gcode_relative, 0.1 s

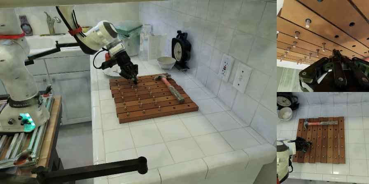R 521 22 55, 40 -52 -76, 78 62 -1, 4. Camera 344 -796 500, 19 83 -52, 97 -23 0

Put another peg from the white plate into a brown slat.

G91 G1 X-0.2 Y0.1 Z-2.0 A0.0 B0.1 C-0.1 S0.3
